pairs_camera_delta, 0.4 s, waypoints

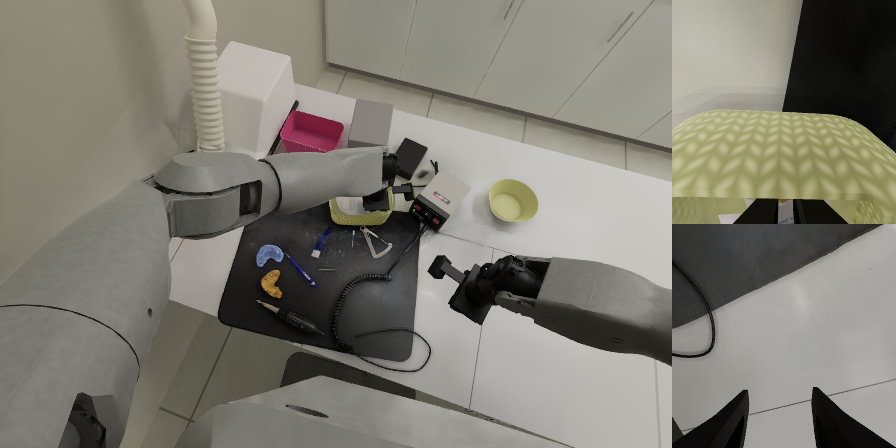R 272 168 735, -9 36 93, 58 -74 34, 40. L 104 -48 961, -1 41 91, 4 91 -41, 9. Base. Head 14 66. Camera 878, 1 -41 -91

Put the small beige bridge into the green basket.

R: position x=+1 y=+0 z=+1 rotation rx=+0.4 ry=-0.3 rz=+0.2 grip=+1 | L: position x=+4 y=+6 z=-7 rotation rx=+0.1 ry=+0.0 rz=+0.0 grip=+12 | base forward=+0 left=+0 turn_left=+0.0
